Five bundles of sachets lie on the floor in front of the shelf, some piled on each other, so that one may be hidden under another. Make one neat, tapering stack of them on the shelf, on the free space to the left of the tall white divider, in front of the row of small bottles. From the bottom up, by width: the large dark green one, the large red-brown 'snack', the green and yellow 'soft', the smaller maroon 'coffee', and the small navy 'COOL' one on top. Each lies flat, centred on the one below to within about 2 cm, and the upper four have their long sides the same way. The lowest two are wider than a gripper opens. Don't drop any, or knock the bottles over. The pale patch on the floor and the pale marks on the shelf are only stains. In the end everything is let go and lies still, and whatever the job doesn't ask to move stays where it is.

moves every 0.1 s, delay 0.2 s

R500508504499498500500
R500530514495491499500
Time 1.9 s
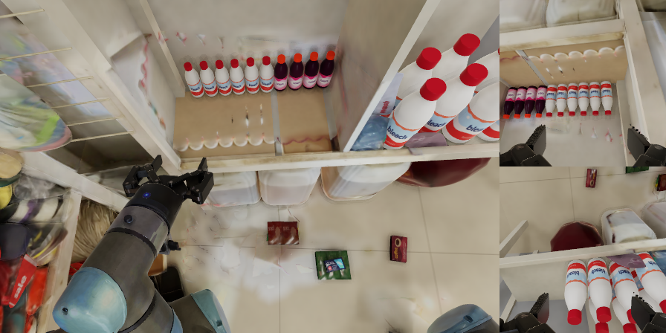C569 R642602284505587549401500511088 L459632306510555583401500512088

R496564527490481499500
R485598536485471498500
R467626537481463497500
R447645527479457495500
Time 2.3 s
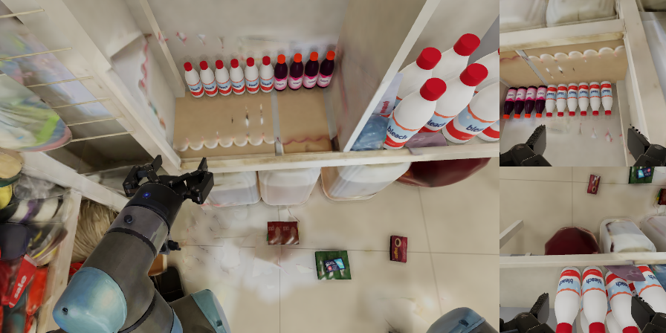C569 R639627294496593537401502485088 L459632306510555583401500512088

R460597513486471496500
R451599499486470496500
R441606484485466495500
R446595483487470497500
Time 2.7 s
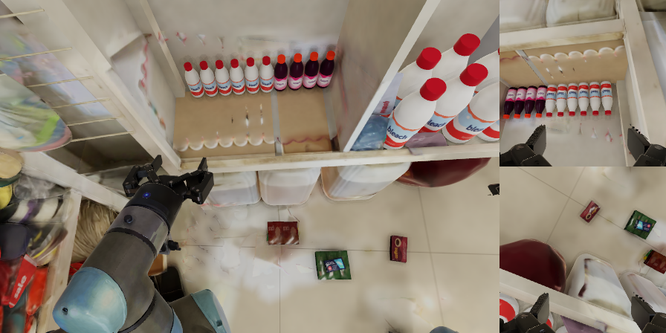C569 R626661299491598519412501452088 L459632306510555583401500512088

R452579472489473496500
R456573464489473496500
R448584452486468495500
R470550465492480497500
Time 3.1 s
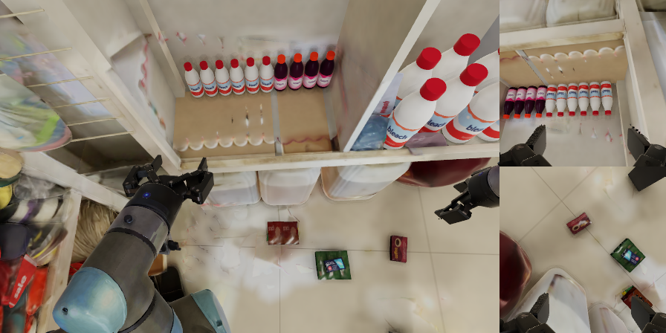C569 R603701286494600495443492418088 L459632306510555583401500512088

R487521483497491499500
R497505496
hold
hold
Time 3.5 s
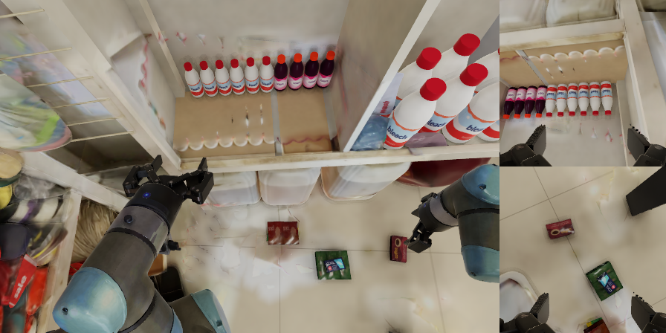C569 R597710280497599489454489412088 L459632306510555583401500512088

hold
R499502501
R496509504500498500500
R491520509501495500500
R486531512501492500500
R481541513502489500500
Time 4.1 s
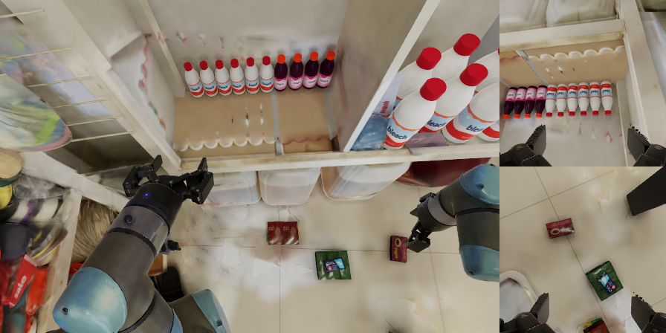C569 R595714282497599490457489410088 L459632306510555583401500512088

R477550512502487499500
R472559509502485499500
R469565504502484500500
R466569496503483500500
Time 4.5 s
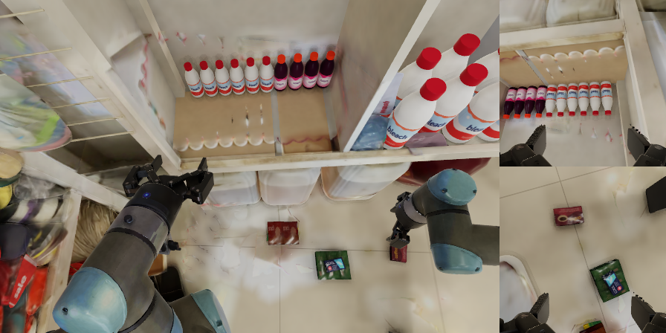C569 R588730286499600492470492405088 L459632306510555583401500512088

R465572488503483500500
R465573480503483500500
R468571474502483500500
R471567467502483500500
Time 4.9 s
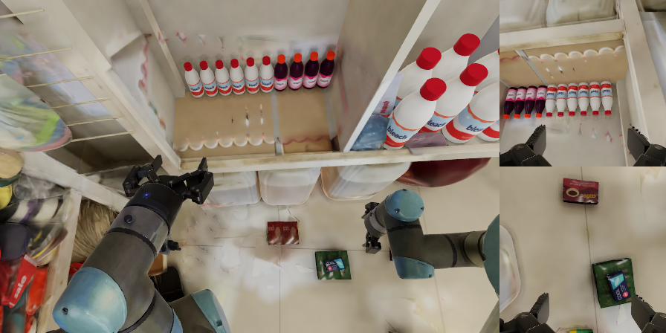C569 R574759281500600496493496400088 L459632306510555583401500512088

R475561463502484500500
R480553460502486500500
R485545462502488500500
R489536466502490500500
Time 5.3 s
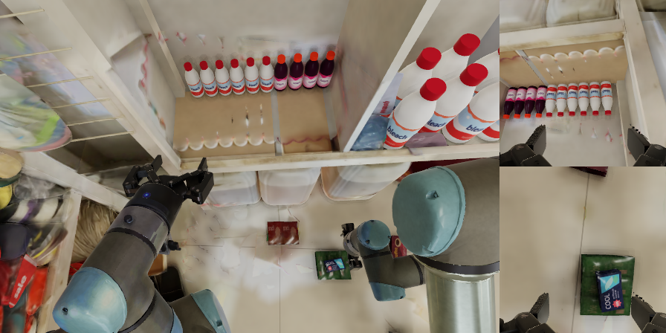C569 R566778270500600498511498401088 L459632306510555583401500512088

R493526474501492500500
R496515483501495500500
R499506493
R500502498
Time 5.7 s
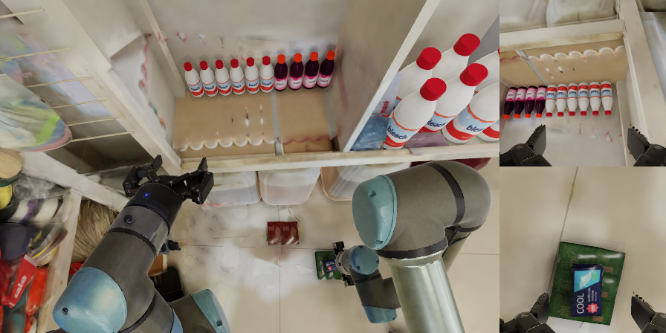C569 R563789260500600500521500402088 L459632306510555583401500512088

hold
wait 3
R499506501
R497511503500501500500
R496516506
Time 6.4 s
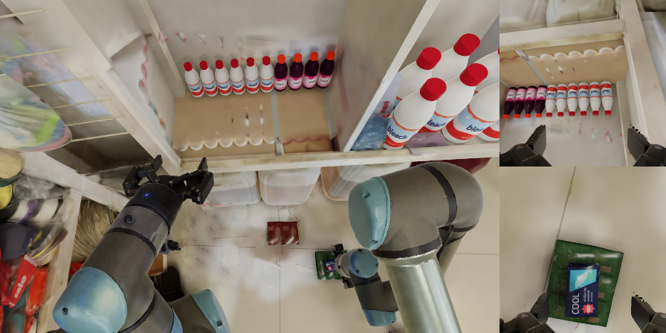C569 R563789259500600500522500402088 L459632306510555583401500512088

R497513505500502500500
R499514503500501500482
R499514501500501500482
R499517502500501500482
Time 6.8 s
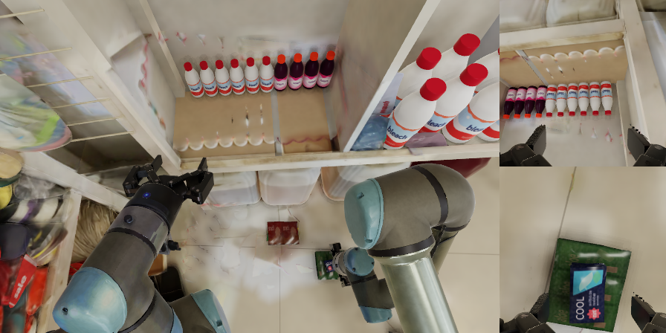C569 R562795261500600500520500402087 L459632306510555583401500512088

R499515502
R500515502
R500515501
R500514501
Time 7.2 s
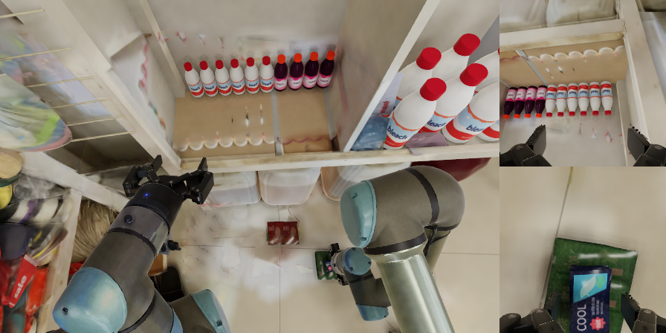C569 R562800261500600500519500402070 L459632306510555583401500512088

R500511501
R500505501500500500460
R500501501500500500460
R500497501500500500460
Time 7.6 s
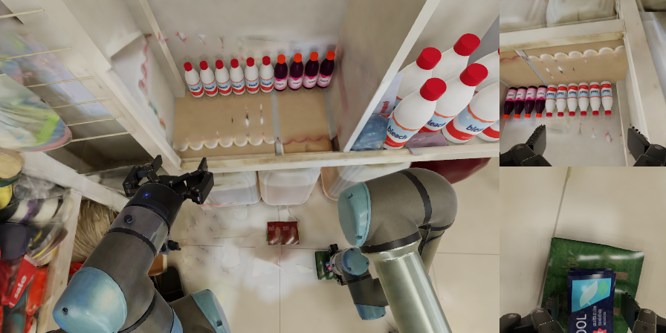C569 R562804261500600500519500402061 L459632306510555583401500512088

R500496501500500500460
R500495502500500501460
R500496502500500501460
R500492502500500500460
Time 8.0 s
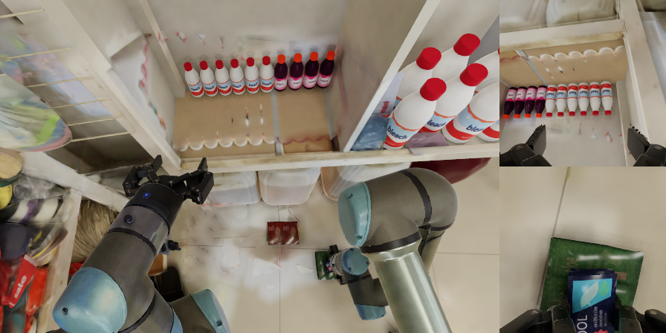C569 R562803261500600499520499402041 L459632306510555583401500512088

R500489502501500500460
R502479502
R504473503
R508467505
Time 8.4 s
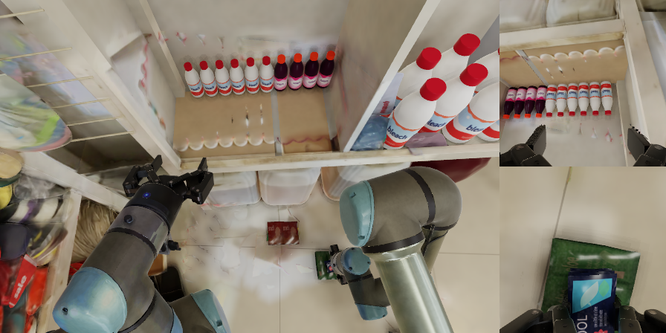C569 R563800260500600500520500402041 L459632306510555583401500512088

R511468504
R508479503
R503491502
R500499502
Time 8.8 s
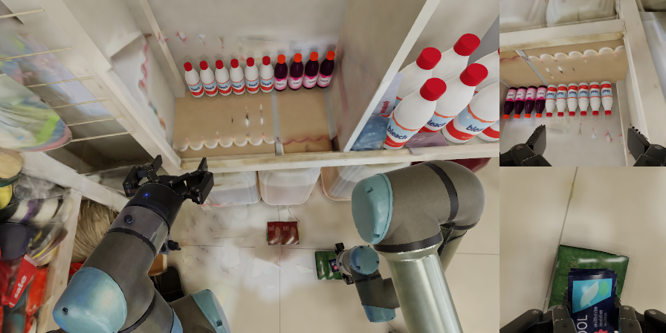C569 R566789261500600500520500402040 L459632306510555583401500512088

R500499502
R500499502
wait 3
R501500501
R503500502500498500490
R506501504500496500490
R510502506500493500490
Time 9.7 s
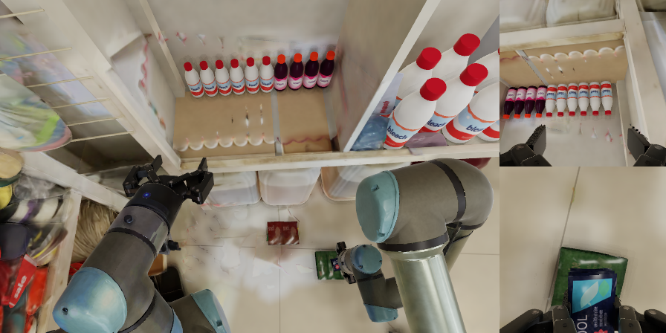C569 R566789262500600500520500402040 L459632306510555583401500512088

R514502508500492500490
R518503509499490500490
R521503510499488500490
R524504510499486499490
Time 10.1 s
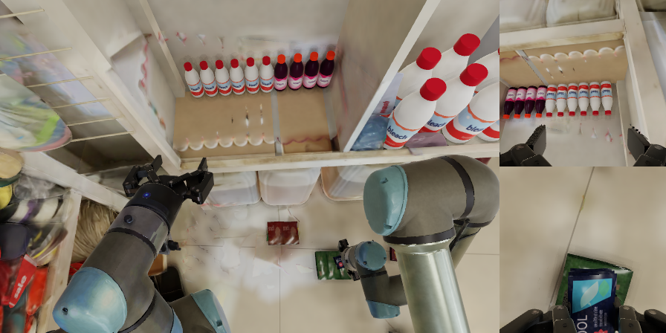C569 R571789265500600500530500404040 L459632306510555583401500512088

R526504510500485499490
R529505510500484500490
R531505510500483500490
R533505510500482500490
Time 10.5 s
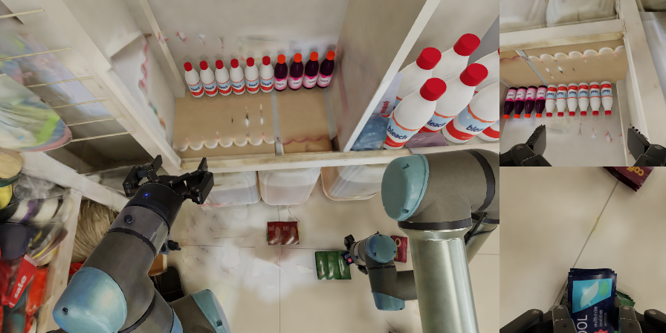C569 R581791270500600500549500413040 L459632306510555583401500512088

R533505509500481500490
R535505507499481500490
R535505506499481500490
R535505505499481500490
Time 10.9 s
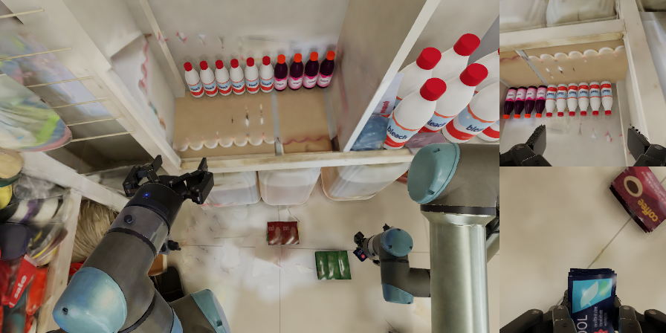C569 R593792274500600500568500427040 L459632306510555583401500512088

R535506503500481500490
R534505502500481500490
R533505500500482500490
R531504500500483500490
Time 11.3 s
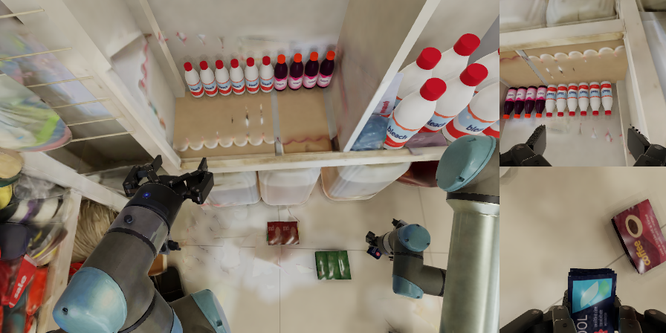C569 R605794276500600500582500443040 L459632306510555583401500512088

R529505498500484500490
R527504498500485500490
R524504497499486500490
R521503497499488500490
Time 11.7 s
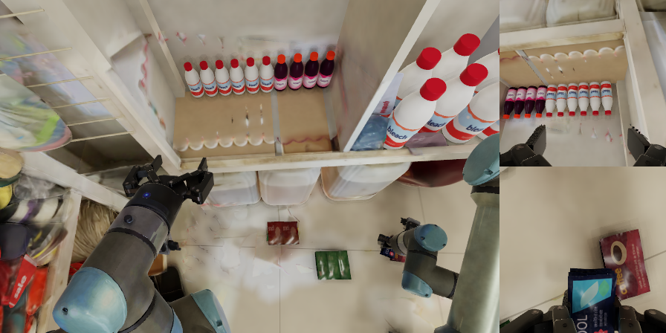C569 R616795276500600500592500461040 L459632306510555583401500512088

R517503496499490500490
R514503496500492500490
R510503497500494500490
R506502497500497500490
